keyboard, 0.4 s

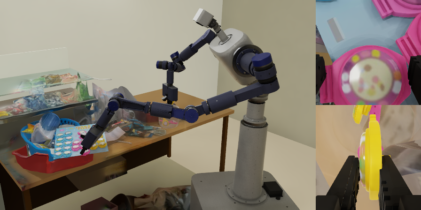R 80 782 2107, 0 100 -1, -41 1 91, 10. L -346 741 1416, -54 84 13, 23 0 97, 50. Camera 914, 0 34 94, 100 0 0

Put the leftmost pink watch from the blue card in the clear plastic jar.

R> f49 w1 x10 L> a1 r1 w6 x50
